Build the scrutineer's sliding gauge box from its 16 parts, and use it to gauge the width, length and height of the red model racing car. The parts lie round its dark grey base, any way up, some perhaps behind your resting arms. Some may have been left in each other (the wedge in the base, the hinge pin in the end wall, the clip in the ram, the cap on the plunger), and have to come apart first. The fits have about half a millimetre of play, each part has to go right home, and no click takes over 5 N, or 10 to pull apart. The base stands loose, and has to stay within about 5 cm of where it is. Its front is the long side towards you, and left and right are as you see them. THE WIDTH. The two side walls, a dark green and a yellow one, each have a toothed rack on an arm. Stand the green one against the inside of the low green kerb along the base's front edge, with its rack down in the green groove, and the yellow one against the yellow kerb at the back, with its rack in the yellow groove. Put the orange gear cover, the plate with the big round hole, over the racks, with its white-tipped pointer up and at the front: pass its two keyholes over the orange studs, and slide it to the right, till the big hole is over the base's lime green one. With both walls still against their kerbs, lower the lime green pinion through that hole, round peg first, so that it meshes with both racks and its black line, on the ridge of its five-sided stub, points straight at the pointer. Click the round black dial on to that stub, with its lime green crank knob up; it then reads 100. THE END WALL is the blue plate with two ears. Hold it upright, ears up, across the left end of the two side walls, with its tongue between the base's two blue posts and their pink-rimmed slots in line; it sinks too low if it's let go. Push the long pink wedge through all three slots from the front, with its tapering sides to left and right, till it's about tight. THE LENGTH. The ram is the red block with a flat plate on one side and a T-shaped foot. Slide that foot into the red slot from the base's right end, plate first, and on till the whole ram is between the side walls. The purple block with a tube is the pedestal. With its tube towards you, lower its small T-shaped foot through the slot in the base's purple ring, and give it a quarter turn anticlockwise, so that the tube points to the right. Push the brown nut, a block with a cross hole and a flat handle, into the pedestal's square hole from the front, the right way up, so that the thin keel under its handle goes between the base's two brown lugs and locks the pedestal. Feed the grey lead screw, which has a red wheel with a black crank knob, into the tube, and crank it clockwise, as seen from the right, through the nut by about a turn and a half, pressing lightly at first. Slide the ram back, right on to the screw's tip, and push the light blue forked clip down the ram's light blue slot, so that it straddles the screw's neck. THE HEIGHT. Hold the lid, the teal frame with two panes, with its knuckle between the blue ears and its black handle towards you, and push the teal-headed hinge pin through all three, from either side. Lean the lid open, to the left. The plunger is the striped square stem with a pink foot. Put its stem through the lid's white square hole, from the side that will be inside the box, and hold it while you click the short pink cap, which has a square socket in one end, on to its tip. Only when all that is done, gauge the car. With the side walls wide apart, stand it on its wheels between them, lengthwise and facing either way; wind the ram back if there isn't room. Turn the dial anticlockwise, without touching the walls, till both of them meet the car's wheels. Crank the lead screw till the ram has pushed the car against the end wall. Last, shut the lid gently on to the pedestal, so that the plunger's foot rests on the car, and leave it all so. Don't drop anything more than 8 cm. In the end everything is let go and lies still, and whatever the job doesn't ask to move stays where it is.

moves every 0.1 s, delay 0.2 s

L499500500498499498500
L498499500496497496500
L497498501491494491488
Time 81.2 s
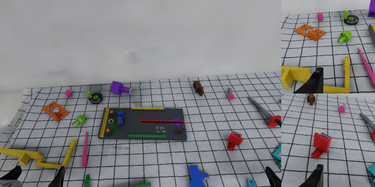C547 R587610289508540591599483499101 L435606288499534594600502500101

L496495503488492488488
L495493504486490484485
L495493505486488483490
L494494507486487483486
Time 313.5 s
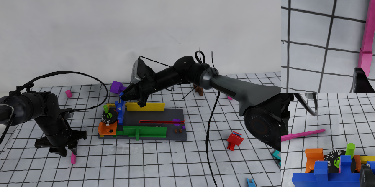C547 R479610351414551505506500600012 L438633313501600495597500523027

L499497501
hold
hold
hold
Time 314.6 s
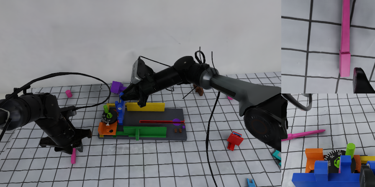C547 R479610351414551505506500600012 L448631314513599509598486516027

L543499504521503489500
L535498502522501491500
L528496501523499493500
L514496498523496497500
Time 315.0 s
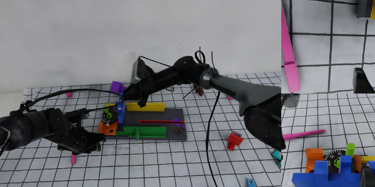C547 R479610351414551505506500600012 L460631314525593527596472508027

L503496496523493501500
L487499492521491506500
L476500489519489509500
L466502485515489513500
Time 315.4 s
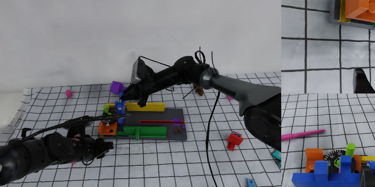C547 R479610351414551505506500600012 L462630312523582553595470505027

L460503483512488515500
L465503486508490513500
L468503486506492512500
L472503487504494510500
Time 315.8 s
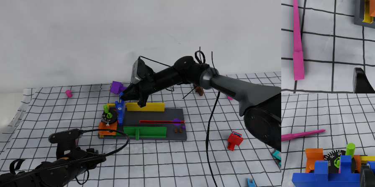C547 R479610351414550505506500600012 L454630307508577564597480512027

L474503487503495510500
L476503488502495509500
L480503490502496508500
L484503492501496507500
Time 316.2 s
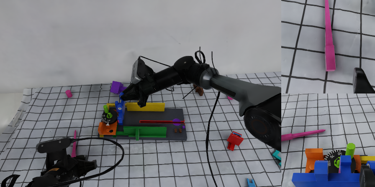C547 R479610351414550505506500600012 L446630304497574567598489517027

L486503493501497506500
L487502493500497505500
L486503492500498505500
L486502492500498505500
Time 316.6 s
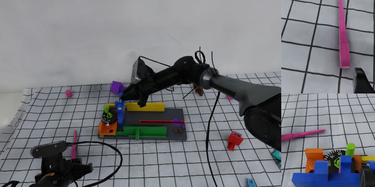C547 R479610351414550505506500600012 L443630302492573568598493519027

L486503492500498505500
L489502495500498505500
L492502496500498504500
L494502497500499503500
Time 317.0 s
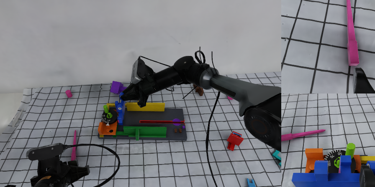C547 R479610351414550505506500600012 L441631301490573568598495520027

L494502497
L494503497
L495502497
L497501498
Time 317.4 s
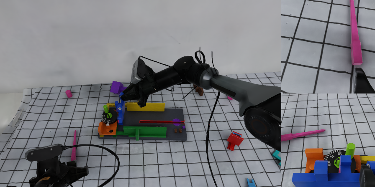C547 R479610351414550505506500600012 L440631301488572568598496521027

hold
hold
hold
hold
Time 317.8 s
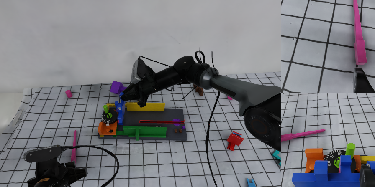C547 R479610351414551505506500600012 L440631301487572568598497521027

L499504503
L499506506
L498512513
L497517518501501500500
L498519522
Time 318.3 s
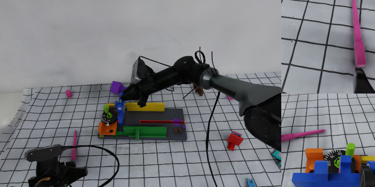C547 R479610351414550505506500600012 L439634302487572568598498521027

L499518524502501498500
L501510520502501498500
L501505516503500498500
L501502513
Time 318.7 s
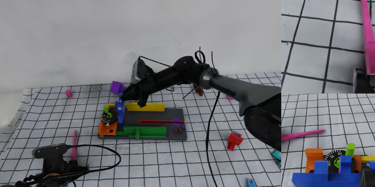C547 R479610351414550505506500600012 L438640307487573567598499520027

L500501509
L500499508
L500498506
L500498506
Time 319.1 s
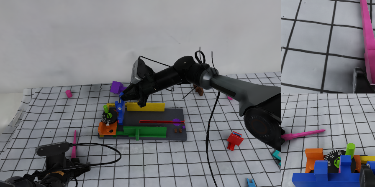C547 R479610351414550505506500600012 L438641308488573568598499519027

L500498506501499499473
L500498506501499499473
L500499504501500499487
L501500502500500499490
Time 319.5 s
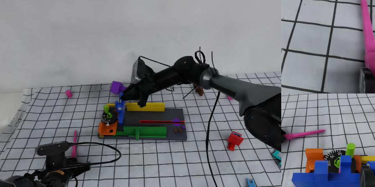C547 R479610351414550505506500600012 L438640309487572568598498520012

L501500501500500500490
L500500500500500500489
L500494499
L499488499
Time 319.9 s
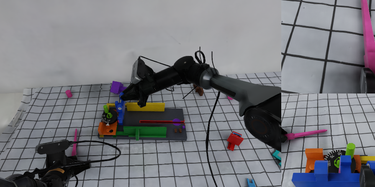C547 R479610351414550505506500600012 L438640310488572569598498520012

L500480499
L500476499
L500483498
L500491498
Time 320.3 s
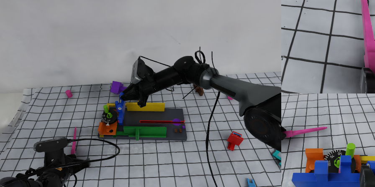C547 R479610351414550505506500600012 L438635310488572569598498519012

L500497498
L501497500
L501497500
L501497500
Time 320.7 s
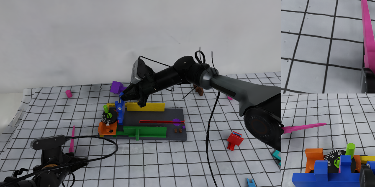C547 R479610351414550505506500600012 L438634309488572568598498519012

L501498500
hold
hold
hold
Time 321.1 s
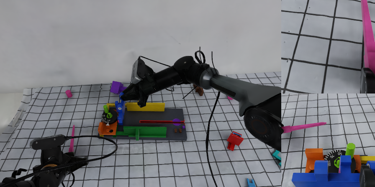C547 R479610351414550505506500600012 L438633309488572568598497519012

R500505500 L508494503502501500490
R499510500 L516489506504503499490
R499512500501500500490 L527483507506505498490
R498512501 L533479506507506497490
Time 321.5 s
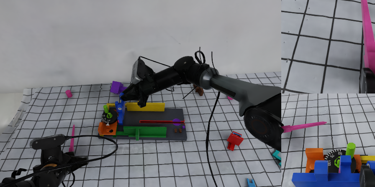C547 R479611351414551504505501600012 L441631310490571570598496518012

R498512502501500499490 L537476506508506497490
R498509502 L524482504506503498490
R498506501 L526489500503503500490
R499504501 L531493495501504500490
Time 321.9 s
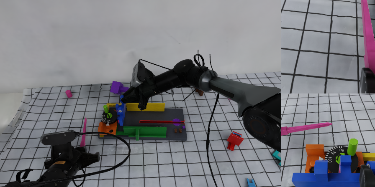C547 R479614351414551504505501600012 L451626312497567575599491512012

R499503501 L539495493500506501490
R499503502 L538502489497506503490
R499503502 L532508487496505505490
R499502501 L526511487495504505490
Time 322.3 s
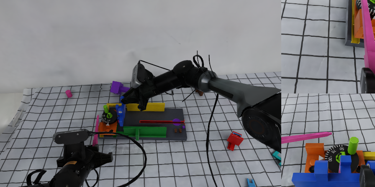C547 R479614351414551504505500600012 L463623310503566575599490505012

L520511489496503505490
L515509491497503505490
L511509496498502505490
L508510501498502504490
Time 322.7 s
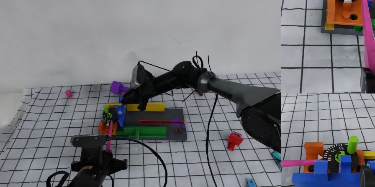C547 R479615351414551504505500600012 L471626306504570571600493501012

L506510503499502504490
L506509503499502503490
L505508502499502503490
L503507504
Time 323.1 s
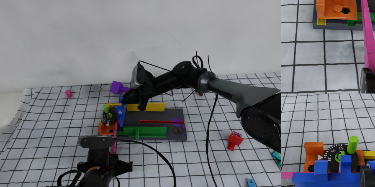C547 R479615351414551504505500600012 L474628306503571570600496500012

L502507506
L502507507
L501506505
L501505502
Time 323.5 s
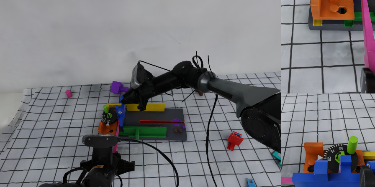C547 R479614351414551505505500600012 L475629308503571570600497499012

L501504500
L500504500
L500504500
L500504500
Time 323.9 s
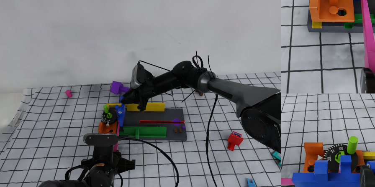C547 R479614351414551505505500600012 L475630308503571570600497499012

L500503500
hold
hold
hold
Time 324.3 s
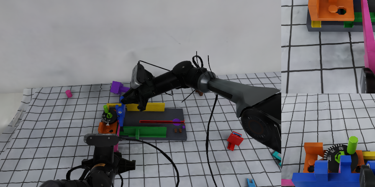C547 R479614351414551505505500600012 L475630308503572570600498498012

hold
R500502500
R500503500
R500505500
R500506500
R500507500
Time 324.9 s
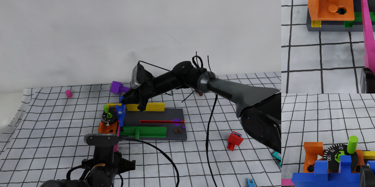C547 R479615351414551505505499600012 L475630308503572570600498498012

R499507500
R500506499
R500506499
R501505500
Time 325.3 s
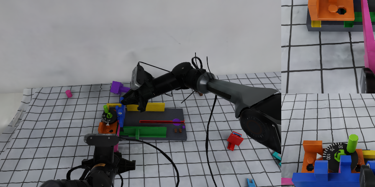C547 R479616351414551504504499600012 L475630308503572570600498498012

R501505499
R501505499
R501505499
R501505499
R500505499
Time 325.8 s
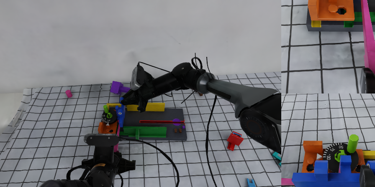C547 R479616351414551505505499600013 L475630308503572570600498498012

R500504499
R500504499
R500504499
R500504499
R500503499
R500503499
R500503499
R500503499
R500503499
R500503499
R500503499
R500503499
R500502499
R500502499
R500502499
R500502499
R500502499
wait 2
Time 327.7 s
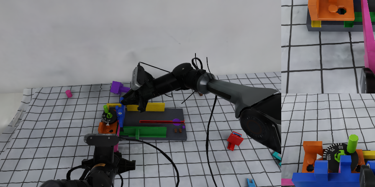C547 R479617351414551504505500600013 L475630308503572570600498498012

R500489501
R500486501502499502490
R500487500502499502490
R500489500
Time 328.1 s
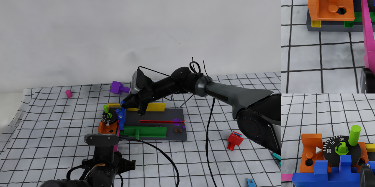C547 R479620351415552505506500600013 L475630308503572570600498498012

R500491500
R500495500
R500499501
R500502501
R500505501
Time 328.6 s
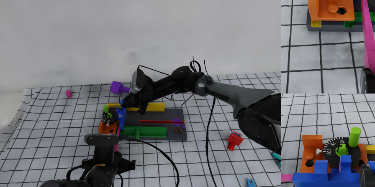C547 R479619351415552505505499600013 L475630308503572570600498498012

R500506501
R500506501
R500506501
R500505501
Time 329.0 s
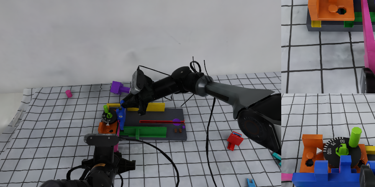C547 R479620351414552505504498600013 L475630308503572570600498498012

R500505501
R500505501
R500504501
R500503501
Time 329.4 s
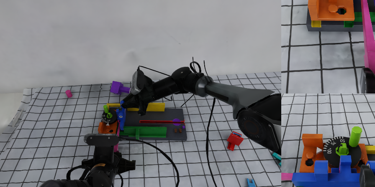C547 R479620351414551505504498600013 L475630308503572570600498498012

R500502501
hold
hold
hold
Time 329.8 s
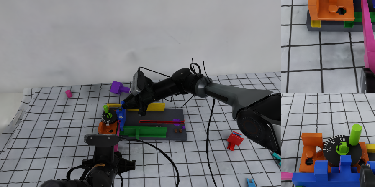C547 R479621351414551505505499600013 L475630308503572570600498498012

hold
R500500501
R500501501
R500503500
R500505500
R499507500
R499508500
R499506500
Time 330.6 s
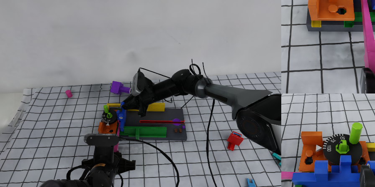C547 R479622351414551505505499600013 L475630308503572570600498498012

R499505499
R499502499
hold
hold
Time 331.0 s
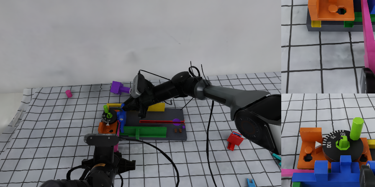C547 R479624351414551505505499600013 L475630308503572570600498498012

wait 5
L500500500499500500490
L500500500498500500490
hold
hold
hold
